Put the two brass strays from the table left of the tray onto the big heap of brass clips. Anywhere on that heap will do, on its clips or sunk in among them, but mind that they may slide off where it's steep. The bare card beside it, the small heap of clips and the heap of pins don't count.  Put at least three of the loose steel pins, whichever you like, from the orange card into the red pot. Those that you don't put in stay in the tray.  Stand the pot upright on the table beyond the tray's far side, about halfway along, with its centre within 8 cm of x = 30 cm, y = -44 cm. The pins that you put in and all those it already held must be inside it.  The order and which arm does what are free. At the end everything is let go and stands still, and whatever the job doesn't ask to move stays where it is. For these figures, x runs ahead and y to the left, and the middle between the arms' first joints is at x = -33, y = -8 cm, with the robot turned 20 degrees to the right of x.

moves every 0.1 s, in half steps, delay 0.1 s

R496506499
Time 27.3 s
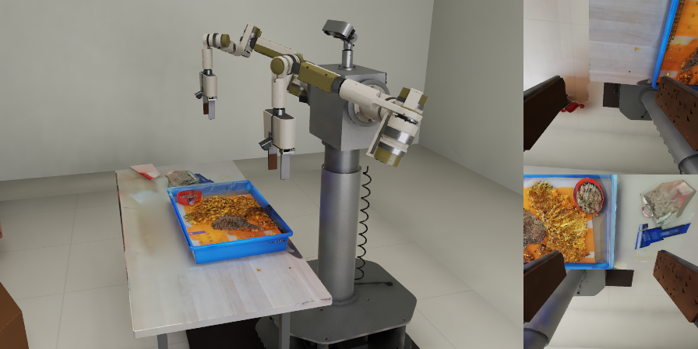C520 R446626774500600499468501595085 L514626600501600498464502593084

R486528491501502504500
R472552483504504508500
R462576476505504510500
R457596465503502514500
R457610459501500515500
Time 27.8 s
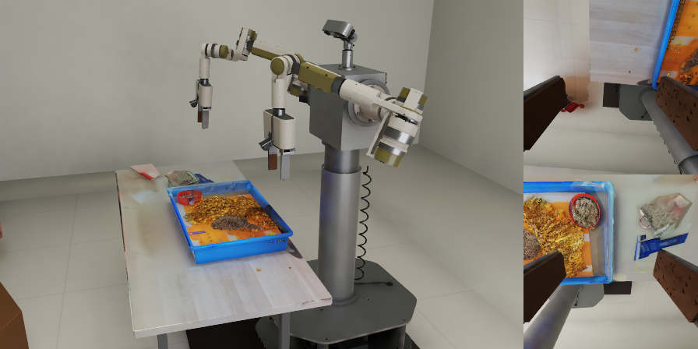C520 R438637770491600501471496596085 L514626600501600498464502593084

R463620450500498517500
R471624445498496518500
R486626438496492518500
R499622434495490515500
R513614428491488512500
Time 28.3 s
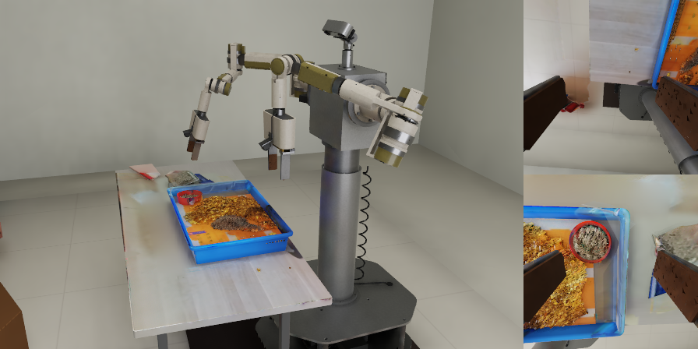C520 R428666756473596498468493595085 L514626600501600498464502593084

R525600430490488511500
R531586437488488509500
R535570445490488505500
R531550460492492504500
R522530476495496502500
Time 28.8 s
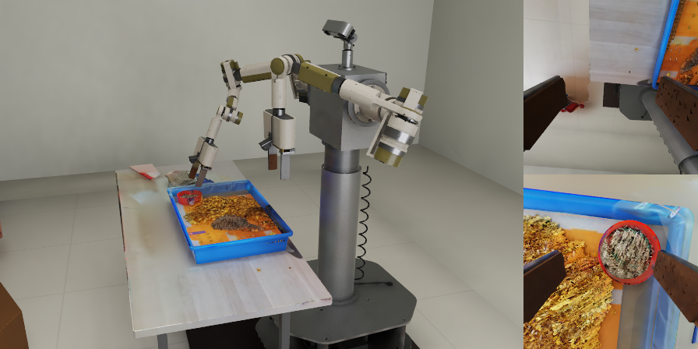C520 R433687739464592486459498591085 L514626600501600498464502593084

R512514491
R505506498
R504504499
R504502501
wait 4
R496512499500500500460 L500500500500500500460
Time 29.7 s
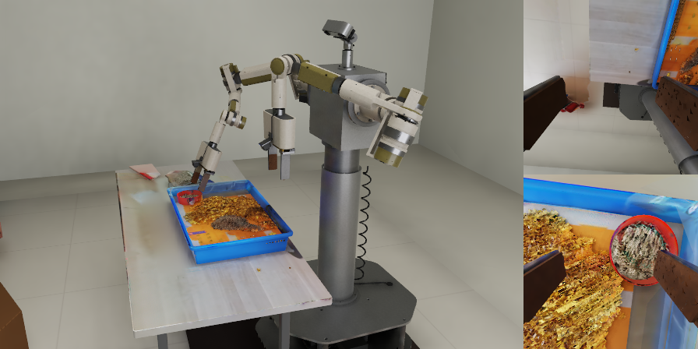C520 R435690737463592484458499591085 L514626600501600498464502593084

R492524497500500500460 L500500500500500500460
R491528497501500498460 L500500500500500500460
R492528497501500498473 L500500500500500500463
R492528497500500500488 L500500500500500500478
R492528497 L500500500500500500492
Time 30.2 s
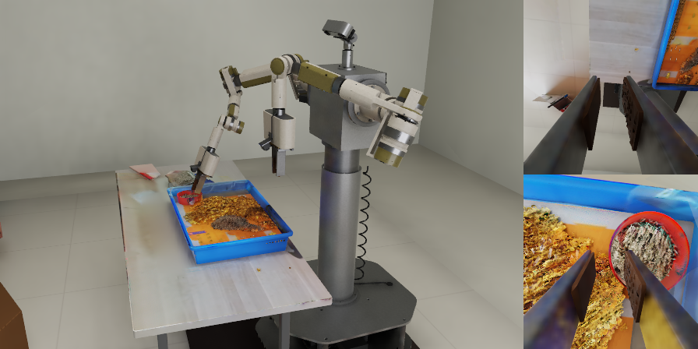C520 R433696736464592484458499591025 L514626600501600498464502593017

R492528497
R494518498
R495516496
R491522495
R491528497
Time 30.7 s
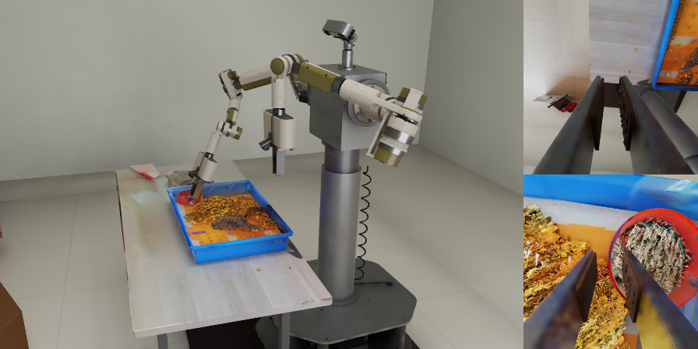C520 R431701735464592484458499591023 L514626600501600498464502593013

R496516499500500500477
R500504500500500500477
R500500500500500500495
hold
hold
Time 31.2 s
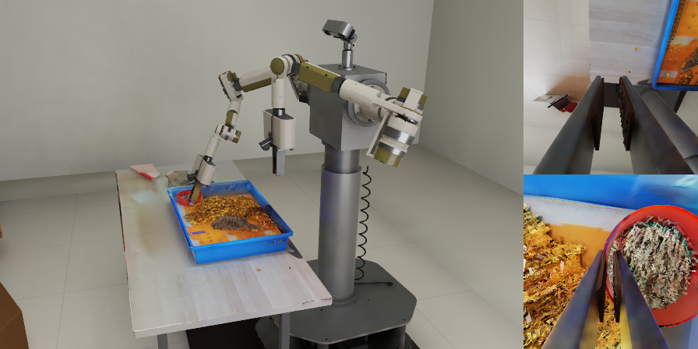C520 R429704735464592484458499591005 L514626600501600498464502593013

R501488496
R504476495
R504472495
R502472494
R502470494
R502470494
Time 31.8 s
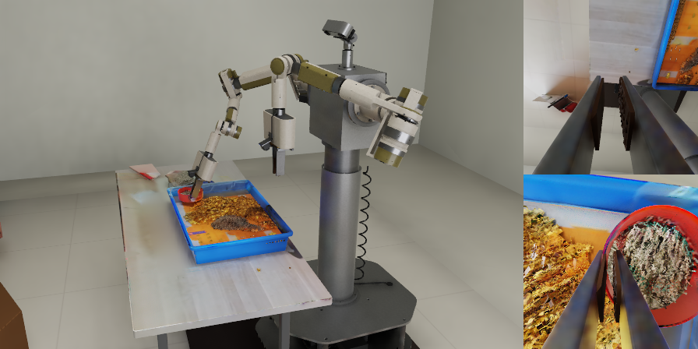C520 R431699734464592484458499591005 L514626600501600498464502593013

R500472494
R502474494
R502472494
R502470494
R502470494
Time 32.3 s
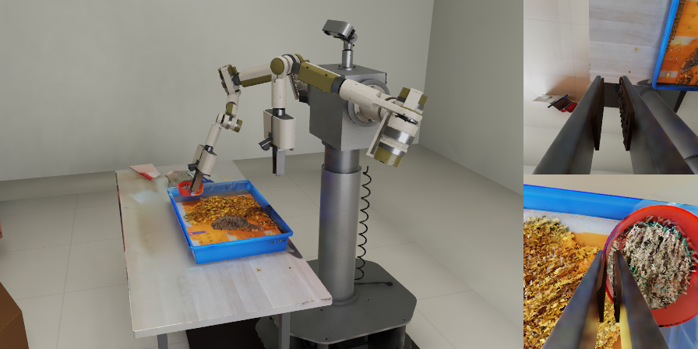C520 R431692733464592484458499591003 L514626600501600498464502593013

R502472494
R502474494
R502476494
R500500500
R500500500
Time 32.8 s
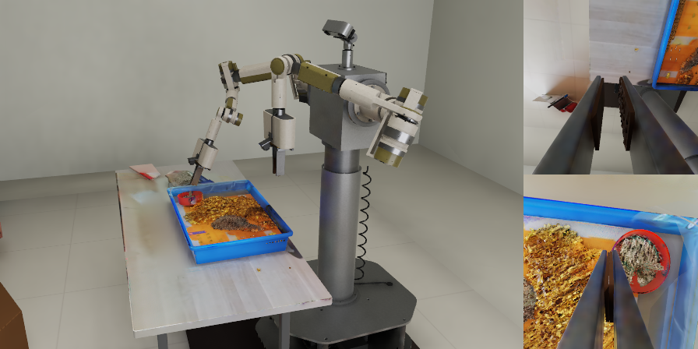C520 R432685731464592484458499591000 L514626600501600498464502593013

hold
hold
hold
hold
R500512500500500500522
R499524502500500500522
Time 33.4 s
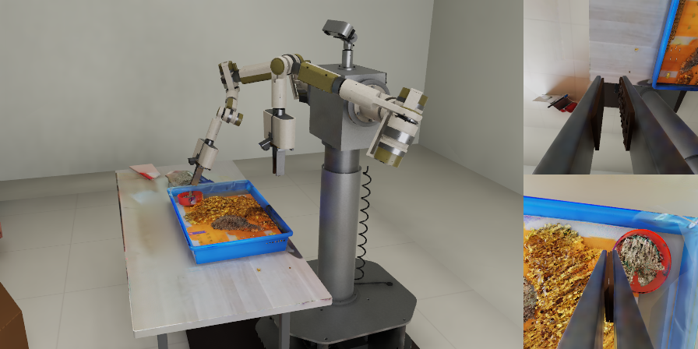C520 R432686731464592484458499591006 L514626600501600498464502593013

R501530503500500500509
R501530503
R501522503
R501520503
R499526502
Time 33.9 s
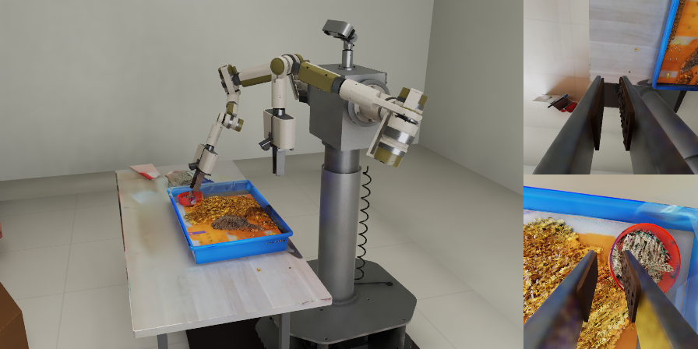C520 R432692732464592484458499591022 L514626600501600498464502593013

R501530503
R501530503
R501520503
R496520499
R491524497
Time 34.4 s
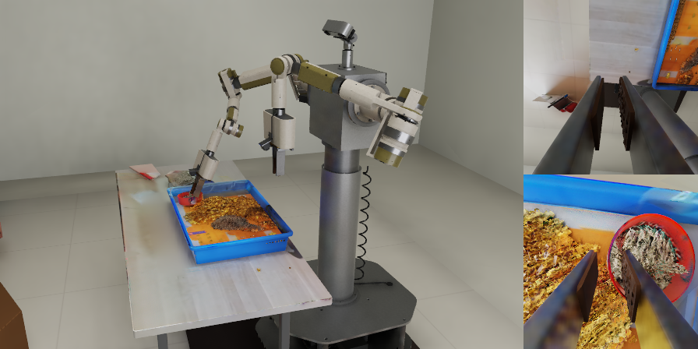C520 R432698732464592484458499591022 L514626600501600498464502593013

R491528497
R496516499
R500506500501500498478
R500500500500500500478
hold
